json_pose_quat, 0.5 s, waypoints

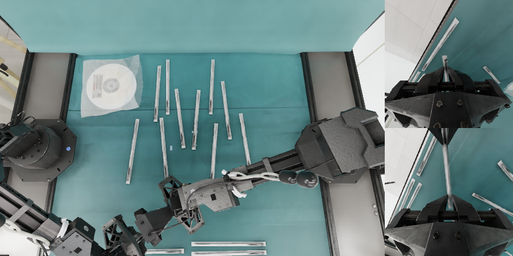R -172 29 61, -13 17 -98, 81 58 -1, 7. L -258 133 61, 11 -17 -98, 80 61 -2, 7. Camera -156 -16 796, 29 1 -96, 1 -100 -1
{"right": {"position": [-0.172, 0.029, 0.061], "rotation": [0.094, -0.453, -0.885, -0.045], "gripper": 0.007}, "left": {"position": [-0.258, 0.133, 0.061], "rotation": [0.087, 0.440, 0.892, -0.054], "gripper": 0.007}}

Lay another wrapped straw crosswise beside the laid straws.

{"right": {"position": [-0.241, 0.046, 0.049], "rotation": [0.078, -0.621, -0.777, -0.064], "gripper": 0.004}, "left": {"position": [-0.271, 0.174, 0.049], "rotation": [0.081, 0.619, 0.779, -0.066], "gripper": 0.004}}
